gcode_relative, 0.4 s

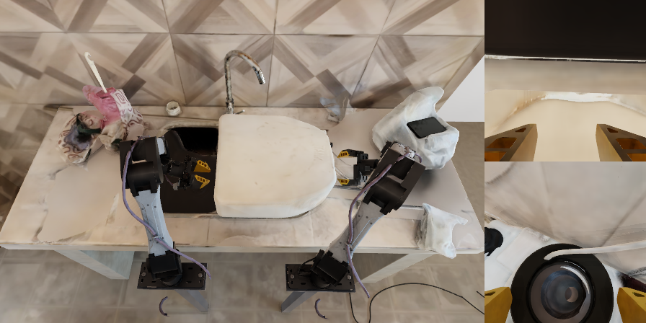R 379 -351 56, 36 68 -64, -88 1 -48, 75. L 339 148 56, -3 -93 -37, 100 -1 -4, 41. Camera -184 8 979, 54 1 -84, 1 -100 0

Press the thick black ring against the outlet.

T1 G91 G1 X0.5 Y-0.8 Z0.3 A0.0 B0.0 C0.0 S74.0
T2 G91 G1 X0.0 Y0.0 Z0.0 A-0.1 B0.0 C0.1 S42.3
